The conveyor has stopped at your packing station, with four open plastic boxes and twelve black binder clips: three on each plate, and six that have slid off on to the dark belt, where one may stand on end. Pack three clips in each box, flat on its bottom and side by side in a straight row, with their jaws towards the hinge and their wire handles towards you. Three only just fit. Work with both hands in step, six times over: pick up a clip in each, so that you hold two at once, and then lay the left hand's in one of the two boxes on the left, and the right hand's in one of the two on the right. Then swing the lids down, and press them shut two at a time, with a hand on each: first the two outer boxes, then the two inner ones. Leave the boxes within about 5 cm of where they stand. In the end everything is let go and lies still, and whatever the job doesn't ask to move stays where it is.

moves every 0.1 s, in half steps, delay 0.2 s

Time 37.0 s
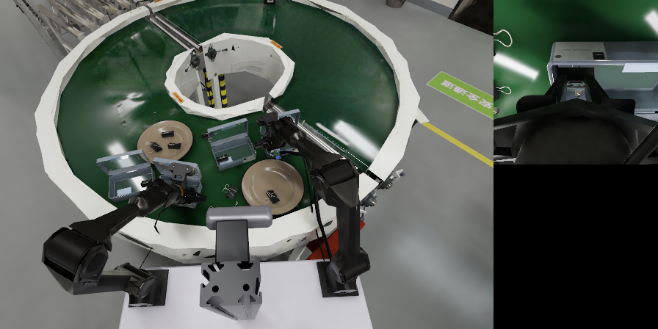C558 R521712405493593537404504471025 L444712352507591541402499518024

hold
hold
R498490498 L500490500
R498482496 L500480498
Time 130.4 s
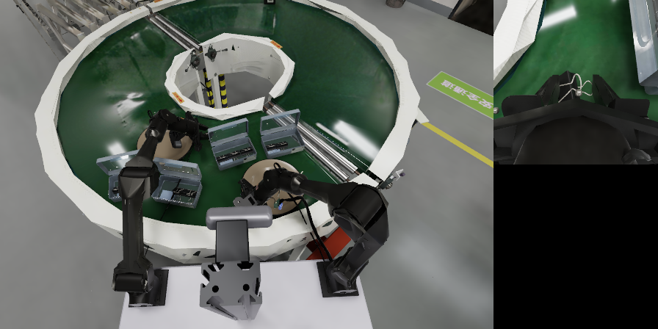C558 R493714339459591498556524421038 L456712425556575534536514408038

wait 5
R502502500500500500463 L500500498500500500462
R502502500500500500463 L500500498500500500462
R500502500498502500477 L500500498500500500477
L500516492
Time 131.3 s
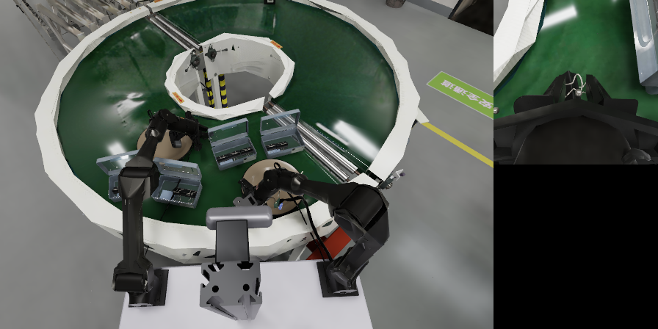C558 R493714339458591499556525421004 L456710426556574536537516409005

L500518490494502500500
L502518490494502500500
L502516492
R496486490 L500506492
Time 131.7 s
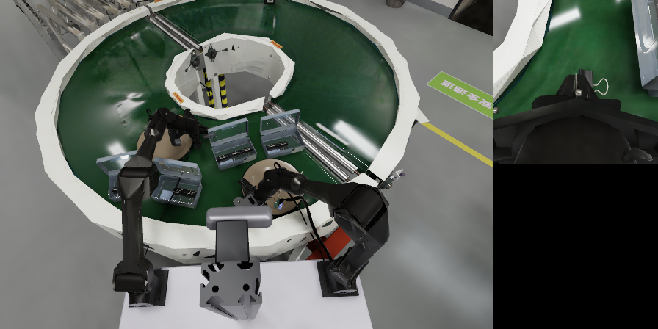C558 R493714339458591499556525421002 L456710426556574536537517409002

R493472482496500502499 L500496492
R479466473488502503499 L496484490
R467464470482504503499 L494474490
R467470478474508505499 L484466493
R471478485468512505499 L474456497502498502499
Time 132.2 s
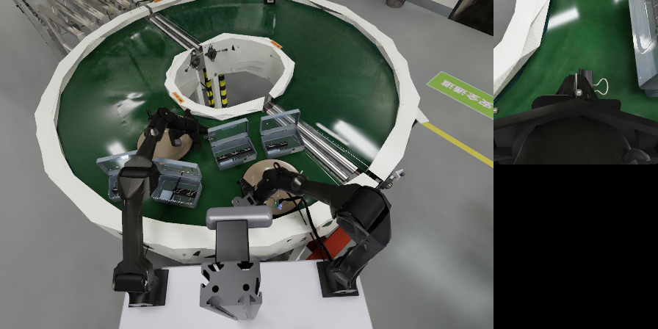C558 R491711337458591497556523420002 L456710425557575535537515408002

R476486489466512504499 L462448502508498504499
R480488493466512504499 L452442508512496505499
R486490495456546498499 L444438509514494505499
R492492496444578489499 L440434509516496505499
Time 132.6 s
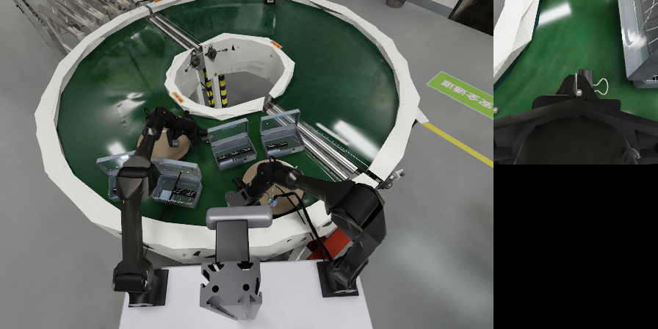C558 R486708335455588485551511415002 L453709422556577530535511407002

R496494496437604483499 L436438509516496505499
R496494496433612481499 L432442507516496507499
R496494496433612481499 L424448507516496509499
R496494496433612479499 L412450508516494509499
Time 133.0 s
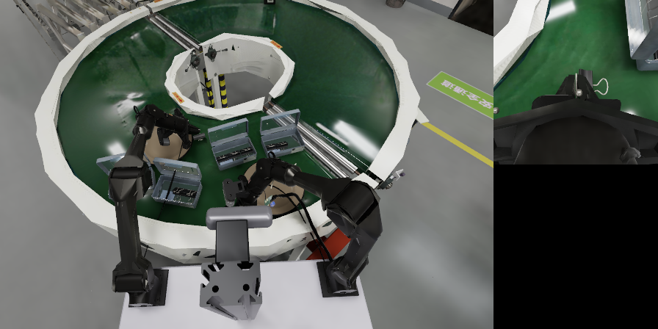C558 R486707335454587482514487402002 L446705422554578532536513408002

R498494496433612479499 L405458510518492511499
R498494498433612479499 L404468508515492513499
R492494496445582485499 L420470506518492511499
R488492495458554492499 L428476505518492511499
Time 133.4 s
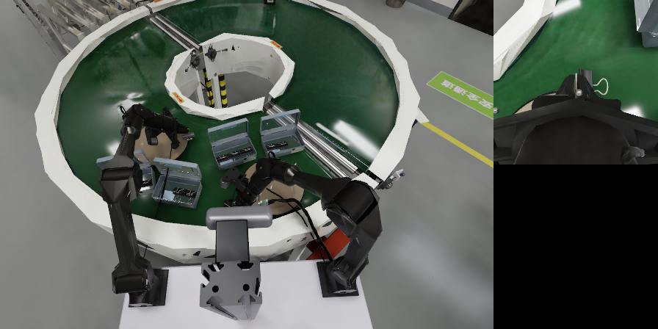C558 R486708334454587482451459423002 L434703421551578535537517409002

R482490493466534498499 L434480503520492511499
R480488493466528498499 L438476505520492511499
R478488491462528498499 L442474505520492511499
R476486489460528498499 L446472508520492509499
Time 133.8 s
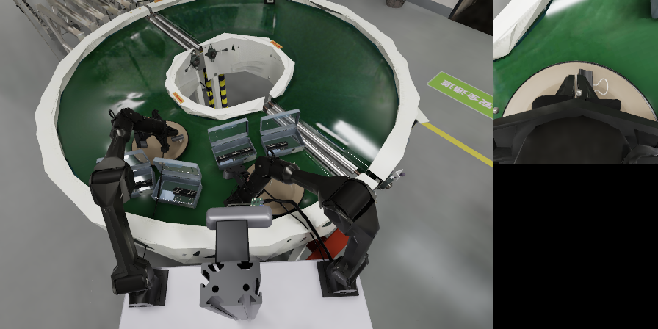C558 R484708334454586478428449453002 L424705418546580539538522410002

R478488489460528498499 L452474510520492509499
R478486491462528500499 L455476512520494507499
R480486489466524500499 L463482514518494505499
R483486485468522501499 L471484515516496505499
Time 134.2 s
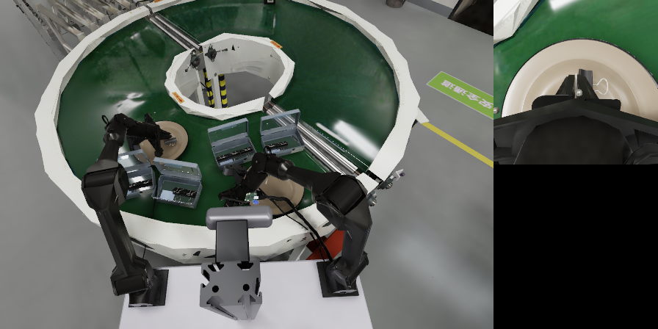C558 R481708333452583470420445475002 L417707416542580543540526412002

R485488477474516501499 L477482517514496505499
R489492475478512503499 L481486515512496505499
R491494474482510503499 L483488513510496504499
R493494474486506503499 L483488513510496504499
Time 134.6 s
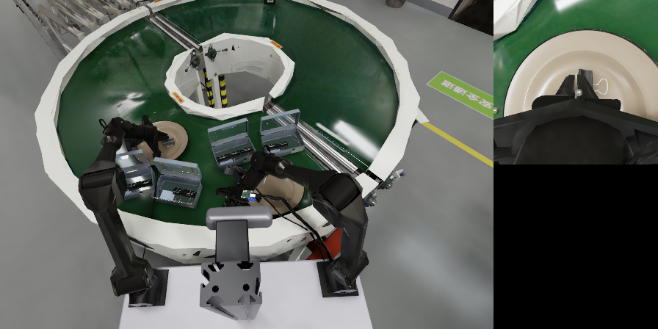C558 R479708333449579466418444492002 L414708416541579546540530413002

R495500480488504501499 L483490513508496504499
R495502484492502502499 L483494511508496504499
R495506484492502502499 L483496511506496504499
R497504484492500504499 L483496511506498504499
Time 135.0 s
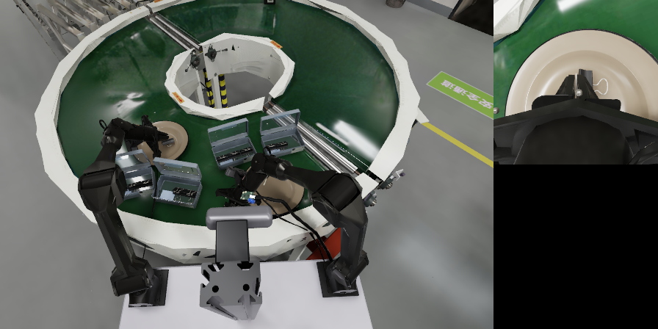C558 R479709331448578465417444497002 L414708417541578547540531414002

R497500484492500504499 L483496511506498504499
R499498486492498502499 L484496509506498504499
R501500486494498502499 L484494509506496504499
R501498486494498502499 L483494511506496502499
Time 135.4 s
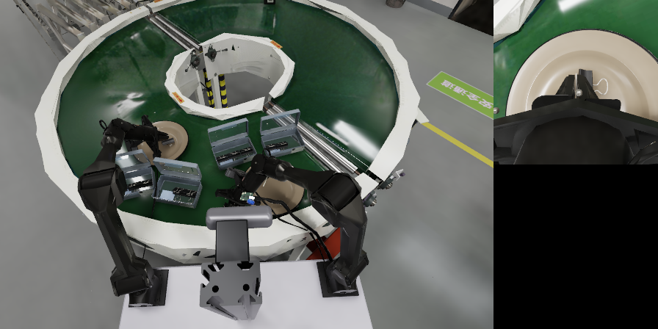C558 R478709331447577465418443499002 L414708417541578548540532414002

R501498486494498502499 L484496509504496504499
R501500486494498502499 L486496509
R501498488 L490494508
R502500490 L494496506
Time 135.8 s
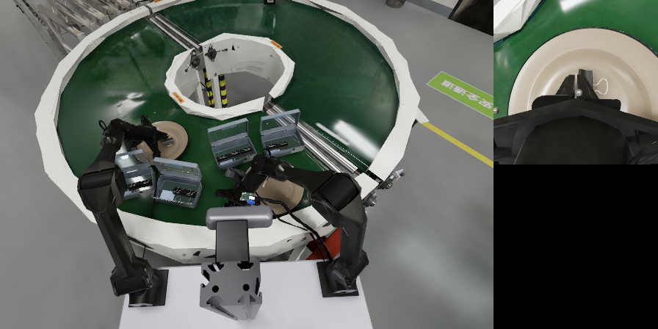C558 R478709330446577465418443500002 L413708417540578549541533415002

R502500492 L496496504
R502500494 L498496504
L500496502
hold
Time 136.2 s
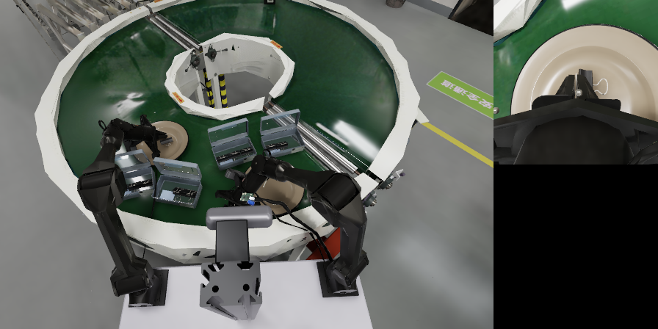C558 R478709329446576463418442500002 L412708418539578549541534415002

hold
hold
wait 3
R502500500500500498519 L500498500502500498519
R500500500500500498519 L500498500502500498519
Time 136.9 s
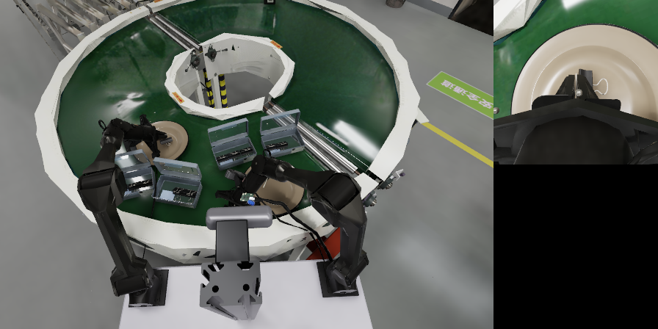C558 R478709329446576463418442500002 L412708418538578550541534415002

R500498502500500500513 L500498500502502500513
R498496504
R498496504 L504498500
R498496504 L504498500
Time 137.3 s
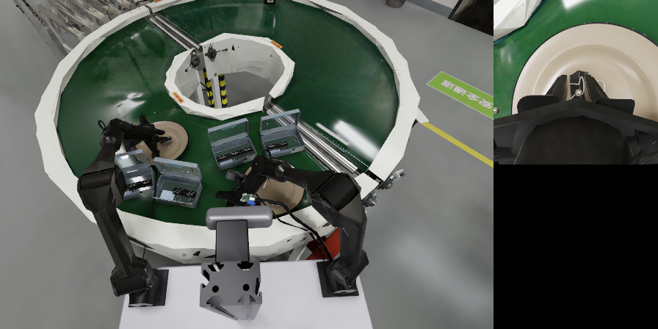C558 R478710328447576462418443500019 L412708418538578550541534415019

R498496504
R502490508 L500490496
R508484510 L498482492
R515474515 L497470486
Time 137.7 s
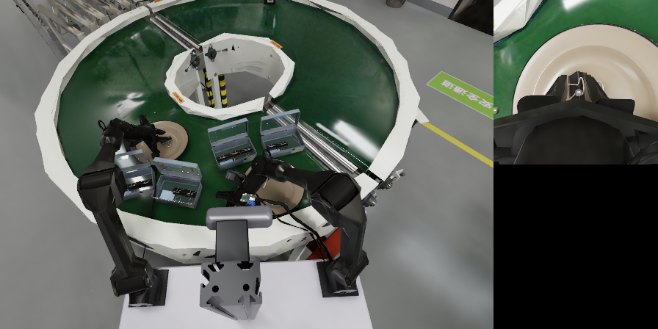C558 R478710328447576462418443500019 L412708418539578550541534415019

R521466521 L497460480
R521462521508498500500 L508458490498506504500
R517466519512496501500 L520460501496512510500
R513476515518492499500 L531466515495518520500
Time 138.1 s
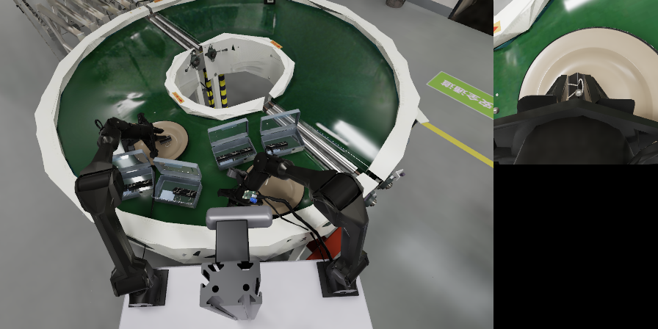C558 R481706330448576461418443499019 L411703417539577551540535416019

R509482512522490499500 L545478524495522526500
R505488512528486501500 L547490522497526532500
R499490512534484502500 L541496516496526536500
R497492514538482502506 L526496505500526540506
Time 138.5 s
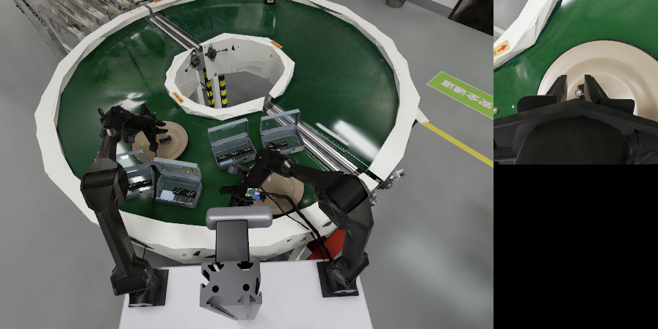C558 R483704331451579465417445491019 L416697420536581547528539412019

R497494514540484502506 L514494499502526540506
R499496514538484502507 L504494494504528540506
R501498516538482502505 L498494490506530542500
R501498518540482500506 L498494490506532542506
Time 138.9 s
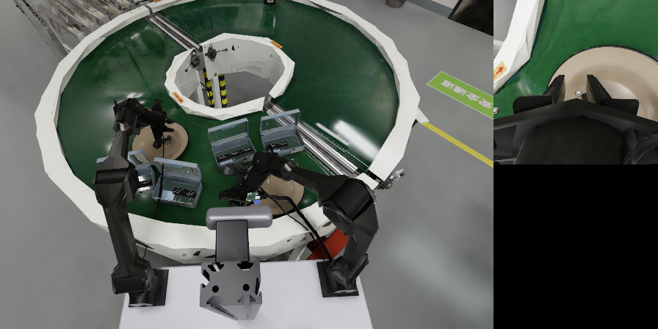C558 R483703331454585473419448473025 L421697421527587541507541409025

R499498518542482500500 L500488492508532542505
R497498520542484502506 L502484494508532544506
R497498522542482504505 L502484496508530546500
R497496524542482504505 L502484500508530548505
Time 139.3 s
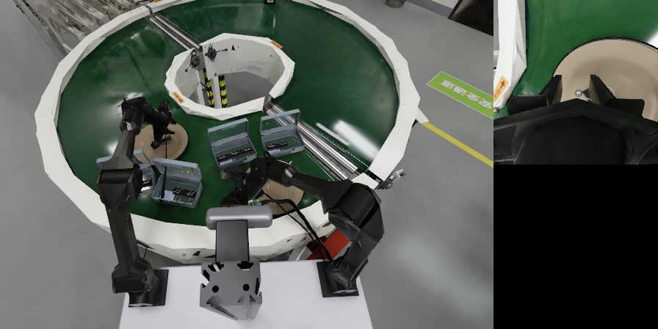C558 R484703330458589482423455455032 L423697419518590539483542411032

R495496526544482504500 L500484502508530548500
R495494526544482504500 L498482504508530548500
R493494528544482504500 L494478506508530548500
R493492528546482504500 L488474505508530548500
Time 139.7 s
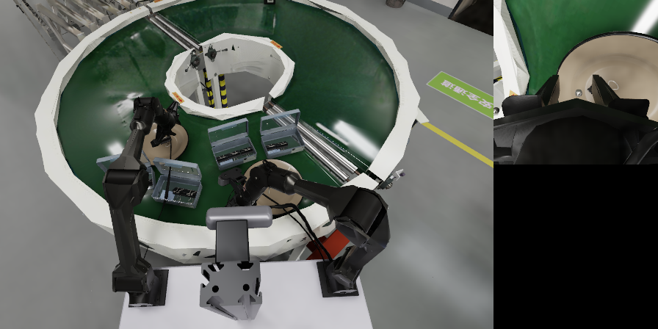C558 R485703330460591492429464440037 L426697418506592539459538417038

R493490530546482506500 L482472505508532548500
R491490530546482506500 L470476505506532546500
R489488532546480508500 L458480500502534546500
R486486533546482508500 L444494491498532546500
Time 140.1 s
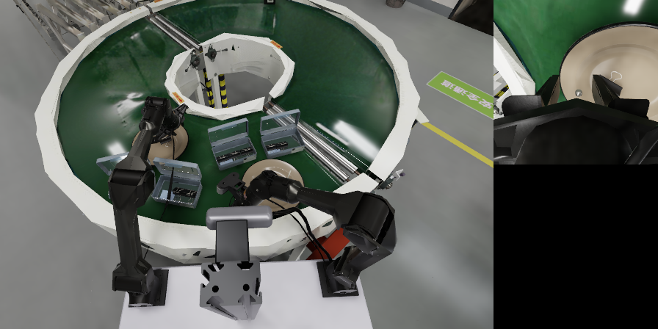C558 R486703330462592503436476427037 L427697417495592539439529426038

R485486531542484508500 L439502487496530542500
R483484531536486510500 L442502491498524536500
R481482531530490511500 L446498496503518528500
R479482531526494511500 L450496498505512524500
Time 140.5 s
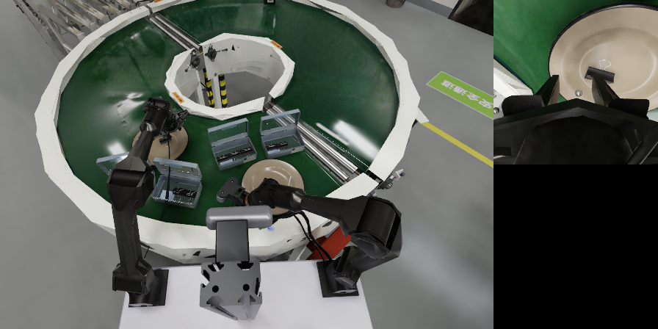C558 R487704330462592513445489417037 L423698414488592537423515438038

R479482531522494511500 L454494500505510520500
R477482529522494511500 L458492502507508520500
R477482527519494513500 L462492504507508518500
R477482527521496513500 L462492504507508518500
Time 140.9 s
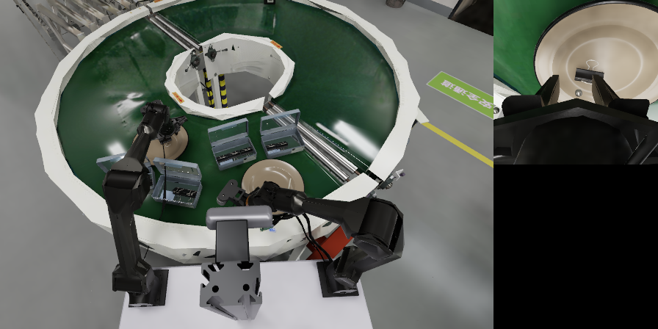C558 R488704330462591516447493415037 L419701411486592536418509443038

R477480527521494513500 L462492504505508518500
R477480529519494513500 L462492504505508518500
R477480529517496513500 L468490507505506518500
R477480527517496513500 L472486509507504516500
